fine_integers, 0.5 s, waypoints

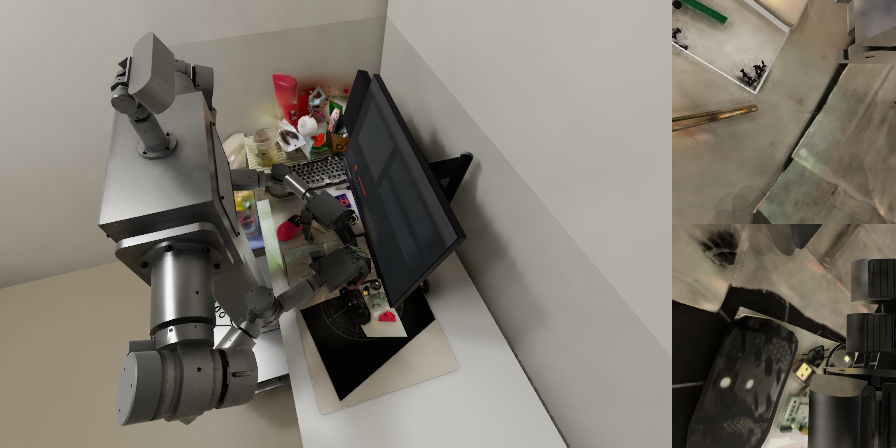R 346 -108 41, 24 5 -97, -96 18 -23, 29, tips -62 -71 134, -65 -106 130, -41 -123 128, -6 -90 64. L 316 28 34, -28 -16 -95, 82 -55 -15, 98, tips -60 61 142, -81 169 130, -61 197 127, -11 105 33. Camera 181 -537 973, 16 55 -82, 96 -28 0
34631,-10815,4113,-18756,22398,-1719,2939,-6173,-7079,13373,-6485,-10641,12981,-4058,-12288,12828,-556,-9015,6422,31624,2836,3368,27115,14853,-5160,9822,-6040,6080,14231,-8126,16925,13022,-6059,19736,12742,-1102,10485,3257

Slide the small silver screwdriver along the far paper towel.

33826,-11313,4531,-19065,21899,-1476,3103,-6187,-7138,13326,-6463,-10593,12944,-4036,-12237,12791,-558,-9008,6397,31599,2786,3836,27194,14730,-5184,9997,-6021,6123,14209,-8090,16861,13024,-6059,19735,12742,-1110,10487,3230
